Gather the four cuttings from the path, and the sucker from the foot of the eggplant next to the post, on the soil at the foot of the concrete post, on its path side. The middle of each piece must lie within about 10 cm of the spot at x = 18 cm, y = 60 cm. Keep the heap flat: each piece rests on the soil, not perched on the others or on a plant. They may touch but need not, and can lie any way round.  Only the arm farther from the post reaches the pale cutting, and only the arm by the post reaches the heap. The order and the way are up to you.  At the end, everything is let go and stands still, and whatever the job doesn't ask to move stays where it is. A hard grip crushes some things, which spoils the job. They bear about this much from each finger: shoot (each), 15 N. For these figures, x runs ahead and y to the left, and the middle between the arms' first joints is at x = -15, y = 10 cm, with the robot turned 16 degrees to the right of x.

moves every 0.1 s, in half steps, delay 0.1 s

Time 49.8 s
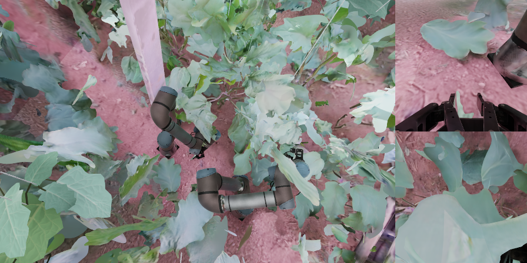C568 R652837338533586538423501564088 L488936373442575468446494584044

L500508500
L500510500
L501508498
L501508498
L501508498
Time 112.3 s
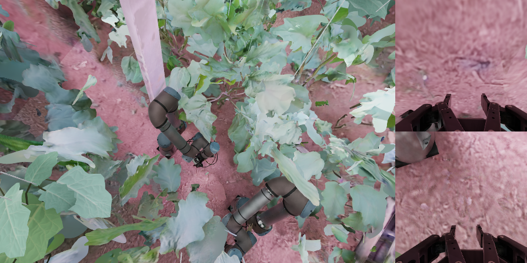C568 R551923208499600501553501415042 L493935356455589492506494400060

L602488385469638440500
L608494401474644443500
L609498412479648449500
L602504422486644455500
L594510430490638460500
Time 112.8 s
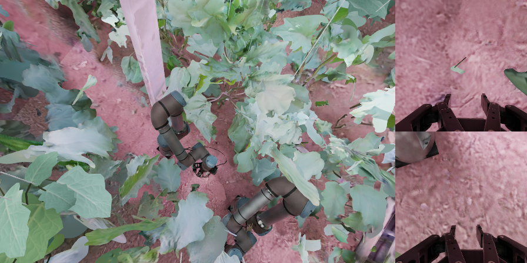C568 R551923208499600501553501415042 L507934342479598501441489420060

L576512444496614470500
L558512456498590477500
L537508471500560485500
L524506482500536492500
L513502489499518496500
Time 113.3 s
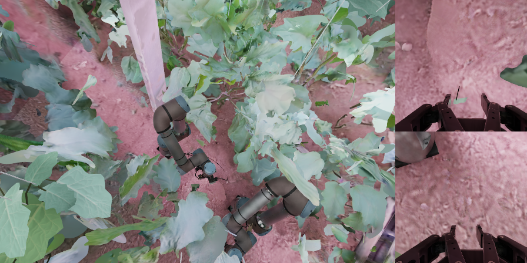C568 R551923208499600501553501415042 L518936334497600505407499464060

L506502493501508498500
L504500495
hold
hold
hold
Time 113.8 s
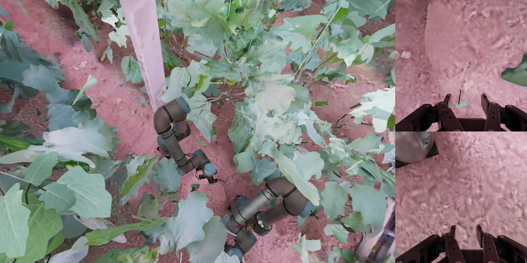C568 R551923208499600501553501415042 L519936333499600505405500470060

hold
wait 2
L499502502500502500482
L499504502500502500482
L501506502500504500482
L501508502
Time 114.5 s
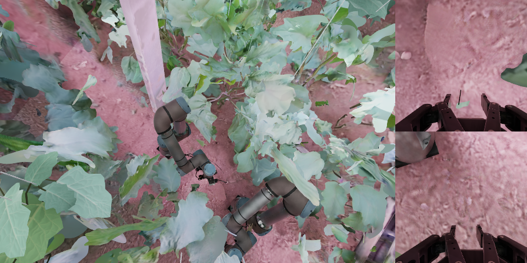C568 R551923208499600501553501415042 L519936333499600506405500470055

L501510502500504500492
L501508502
L501508502
L501508502500504500500
L501508502
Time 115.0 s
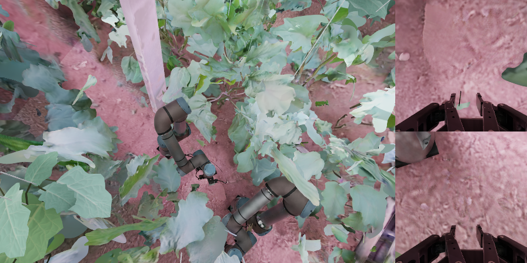C568 R551923208499600501553501415042 L519937333499600506404500472042

L501508502
L503510503501504498500
L503508503
L501508502
L502508501
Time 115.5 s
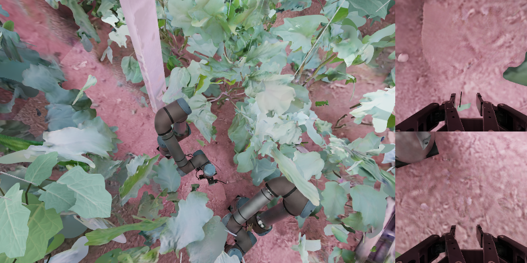C568 R551923208499600501553501415042 L520938333499600506404501474042

L500508500
L500510500
L500510500
L499510502
L499510502
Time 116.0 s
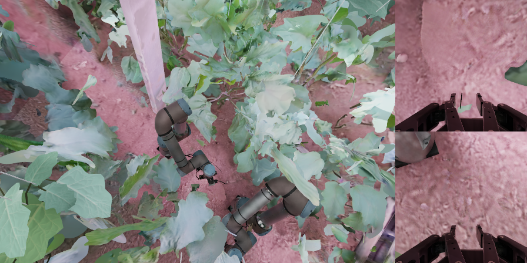C568 R551923208499600501553501415042 L520939333500600506403501474042

L499508502
L499508502
L499508502
L499508502
L499508502
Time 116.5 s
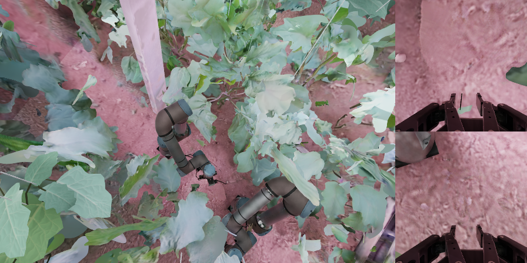C568 R551923208499600501553501415042 L520940333500600506403501474042

L499508502
L500508500
L500508500
L500506500
L499506502
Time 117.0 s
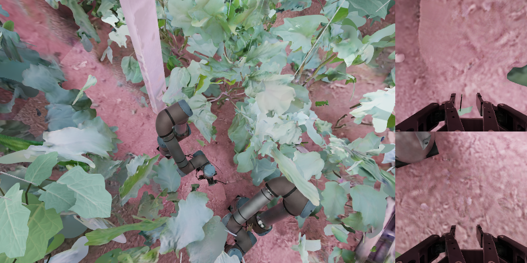C568 R551923208499600501553501415042 L520941333500600506403501474042

L499506502
L499506502
L499506502
L499504502
L499504502
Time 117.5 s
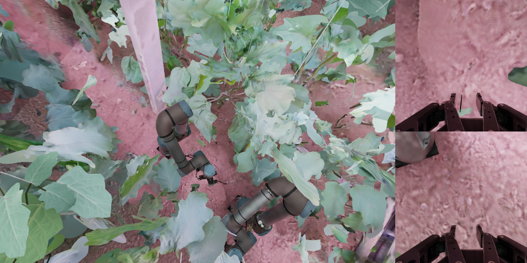C568 R551923208499600501553501415042 L520942333500600506403501474042

L500504500
L500506500
L500506500
L500500500
hold
L500498500
L499496502
L498494499
L500492500
L501490498
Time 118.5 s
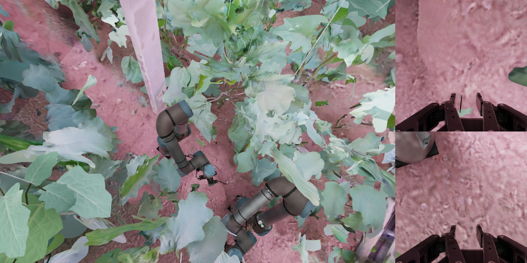C568 R551923208499600501553501415042 L520942333500600506403501474042

L501492496
L501492496
L501494496
L501496498
L501496498
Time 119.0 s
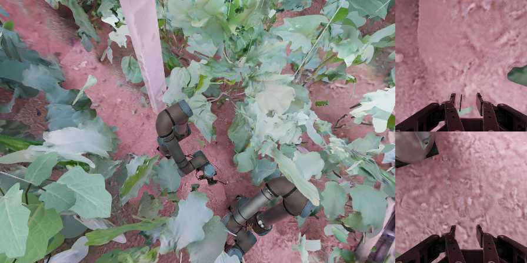C568 R551923208499600501553501415042 L520942333500600506403501474042

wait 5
L499502502
L499504504
L499506504
L500506506
L498506506
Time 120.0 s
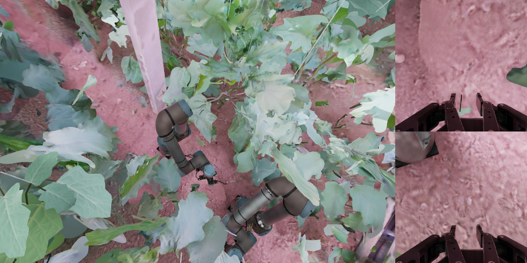C568 R551923208499600501553501415042 L520941332500600506403501474042

L498506506
L498506506
L499504504
L501504504
hold
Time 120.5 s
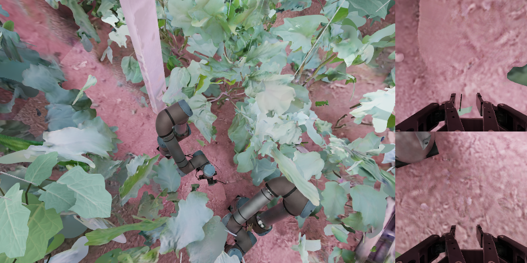C568 R551923208499600501553501415042 L520942333500600506403501474042

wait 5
L499498498
L497498497
L497498497
L499498498
hold
hold
hold
hold
L501498498500500500493
L501498498500500500493
L501498498500500500493
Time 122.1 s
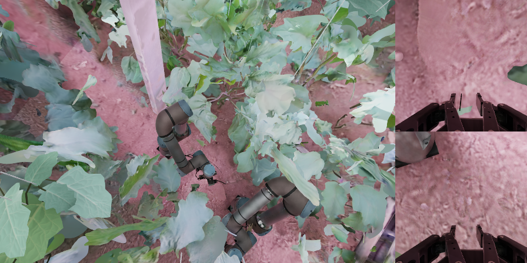C568 R551923208499600501553501415042 L520942333500600506403501474042

hold
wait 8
L499498502
L499494502
L499486502
L499478502
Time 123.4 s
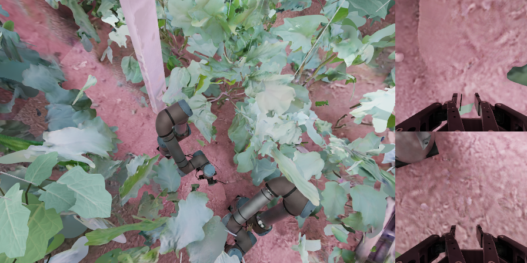C568 R551923208499600501553501415042 L520941333500600506403501474035

L500470500
L500466500
L500468500
L500474500
L500482500
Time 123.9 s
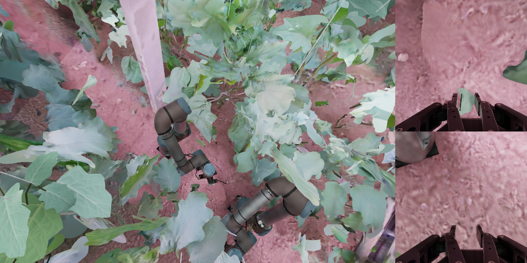C568 R551923208499600501553501415042 L520937333500600506403501474035

L501488498
L501494498
hold
hold
hold
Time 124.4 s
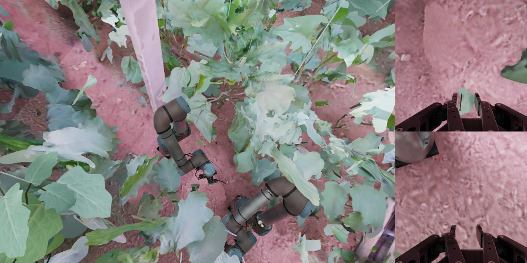C568 R551923208499600501553501415042 L520936333500600506403501474035

L497498495493500504500
L492498490485498508500
L483496479468498518500
L474494472451496528500
L467488476434498536500
L461484483422500543500
L466480518420500542500
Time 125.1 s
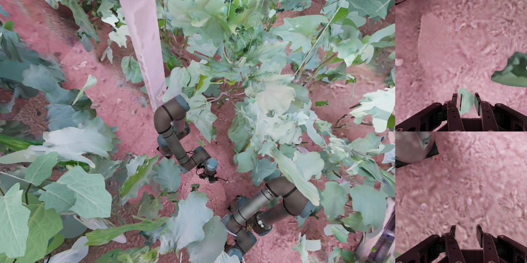C568 R551923208499600501553501415042 L517935330489599487404486474035

L469476552421502538500
L481472599434498529500
L488472634444496522500
L490474663461492514500
L491478682473490509500
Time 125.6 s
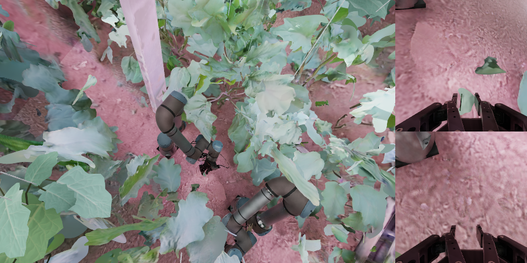C568 R551923208499600501553501415042 L513931341471582451410459485035

L482480692482488503500
L475482696487488501500
L460484697493488496500
L448484695496488493500
L431484690501494488500
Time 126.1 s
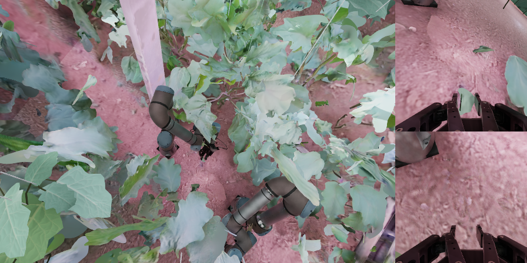C568 R551923208499600501553501415042 L510928371474578443411457483035

L417486687505498483500
L403488681512508478500
L390490675517518476500
L377496667523528475500
L370498663530538475500
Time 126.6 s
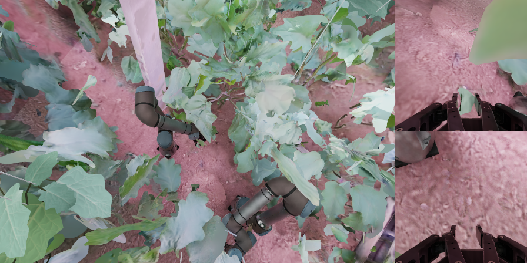C568 R551923208499600501553501415042 L497925398481583448407468484035

L359502656533544478500
L355504651536550481500
L346504644539552488500
L341504639539554494500
L337502633539552500500
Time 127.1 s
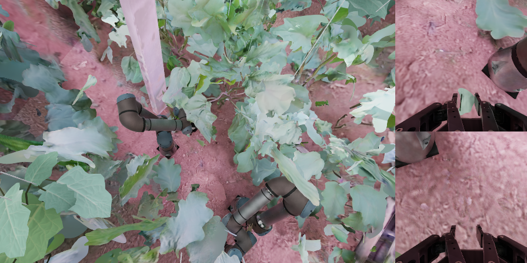C568 R551923208499600501553501415042 L478926419480592466402479501035

L334500628540550505500
L334496620539546511500
L338494613538542513500
L362502593534534513500
L384510574528526512500
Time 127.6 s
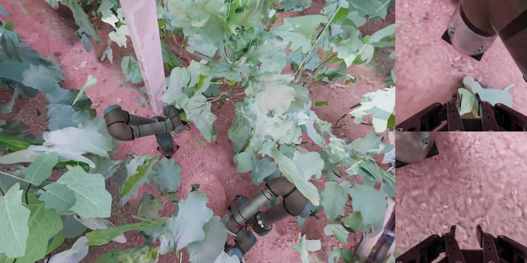C568 R551923208499600501553501415042 L454925438473596492405475521035

L420522549518516509500
L448530529511510507500
L470528517505506504500
L485526508
L491518504
